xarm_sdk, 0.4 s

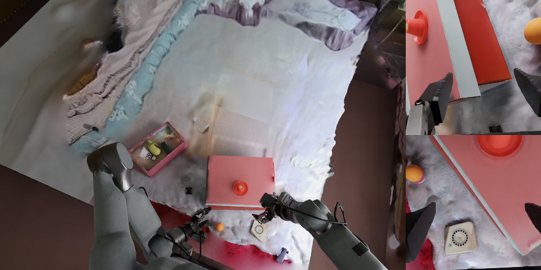R 394 -116 201, 11 42 -90, 97 -26 -1, 93. L 289 72 142, 69 -35 -63, -68 -4 -73, 65. Camera 120 29 1289, 41 17 -90, 38 -93 0
right.set_servo_cartesian([394.0, -116.2, 200.7, -179.6, -25.8, 74.9])
right.set_gripper_position(784)
left.set_servo_cartesian([289.2, 72.1, 141.8, -130.8, -15.5, -104.1])
left.set_gripper_position(549)

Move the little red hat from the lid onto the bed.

right.set_servo_cartesian([419.7, -80.5, 219.4, -180.2, -24.8, 72.8])
right.set_gripper_position(783)
left.set_servo_cartesian([301.7, 91.8, 142.1, -123.2, -8.3, -109.4])
left.set_gripper_position(541)
